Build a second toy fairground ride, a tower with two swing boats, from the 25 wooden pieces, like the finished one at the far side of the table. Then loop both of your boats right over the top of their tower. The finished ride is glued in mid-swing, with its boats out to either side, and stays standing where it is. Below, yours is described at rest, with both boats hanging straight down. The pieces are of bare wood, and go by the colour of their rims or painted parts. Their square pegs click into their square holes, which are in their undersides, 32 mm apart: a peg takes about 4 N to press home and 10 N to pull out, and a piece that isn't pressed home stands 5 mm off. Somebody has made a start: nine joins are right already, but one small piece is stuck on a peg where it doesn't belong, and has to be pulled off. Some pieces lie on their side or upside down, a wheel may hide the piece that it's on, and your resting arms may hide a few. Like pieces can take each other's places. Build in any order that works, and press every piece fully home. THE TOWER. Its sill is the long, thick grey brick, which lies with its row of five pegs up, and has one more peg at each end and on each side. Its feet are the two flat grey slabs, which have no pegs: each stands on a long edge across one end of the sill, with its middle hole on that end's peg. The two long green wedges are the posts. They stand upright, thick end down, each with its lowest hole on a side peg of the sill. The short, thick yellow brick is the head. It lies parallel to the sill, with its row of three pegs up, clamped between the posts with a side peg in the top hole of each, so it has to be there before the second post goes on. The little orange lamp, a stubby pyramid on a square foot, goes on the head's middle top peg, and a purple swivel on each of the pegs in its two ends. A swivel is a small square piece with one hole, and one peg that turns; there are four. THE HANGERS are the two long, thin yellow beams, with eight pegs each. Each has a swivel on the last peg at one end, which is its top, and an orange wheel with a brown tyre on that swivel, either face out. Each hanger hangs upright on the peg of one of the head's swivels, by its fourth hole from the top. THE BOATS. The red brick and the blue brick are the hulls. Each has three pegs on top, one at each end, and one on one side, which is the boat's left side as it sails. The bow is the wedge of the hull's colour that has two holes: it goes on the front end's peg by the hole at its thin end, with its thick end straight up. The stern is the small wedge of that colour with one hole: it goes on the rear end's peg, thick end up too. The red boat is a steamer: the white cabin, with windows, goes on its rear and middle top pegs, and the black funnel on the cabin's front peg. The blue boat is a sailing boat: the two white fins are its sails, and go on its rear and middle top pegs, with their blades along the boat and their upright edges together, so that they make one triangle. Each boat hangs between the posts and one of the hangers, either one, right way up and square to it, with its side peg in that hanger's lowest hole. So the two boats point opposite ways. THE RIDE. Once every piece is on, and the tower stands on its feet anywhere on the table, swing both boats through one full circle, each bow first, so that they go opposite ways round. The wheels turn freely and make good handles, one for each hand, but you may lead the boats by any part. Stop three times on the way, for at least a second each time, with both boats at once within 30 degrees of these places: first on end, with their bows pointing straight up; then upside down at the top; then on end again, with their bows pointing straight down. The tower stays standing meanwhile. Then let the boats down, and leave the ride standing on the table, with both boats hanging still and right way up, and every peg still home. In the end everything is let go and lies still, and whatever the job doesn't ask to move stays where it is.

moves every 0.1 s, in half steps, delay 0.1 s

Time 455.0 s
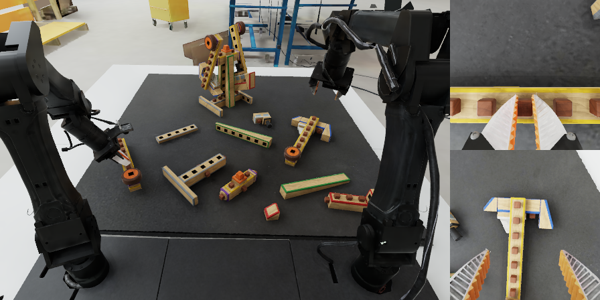C539 R581587429521589541587502451063 L424626390544588519547495412013

L505484504508502497490
L505484504508502497490
L505484504508502497490
L505484504508502497490
L503484503507502498490
L503488503507502498490
L502494501
